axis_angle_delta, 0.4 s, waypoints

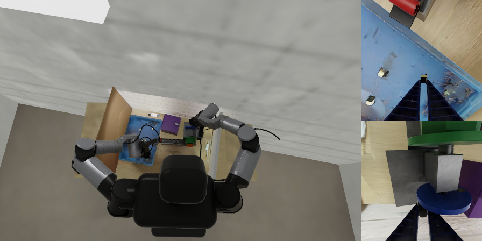R 433 -112 89, 0 16 -99, 2 99 16, 17. L 259 210 28, 8 -15 -98, -88 -47 0, 13. Camera 66 -12 1362, 30 0 -95, 2 -100 1

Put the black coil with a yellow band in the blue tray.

right position: 0.0 0.0 0.0; rotation: 0.73 -0.29 0.61 0.1; gripper: 0.0
left position: 0.0 0.0 3.9; rotation: -0.41 -0.84 -0.36 0.1; gripper: 2.4
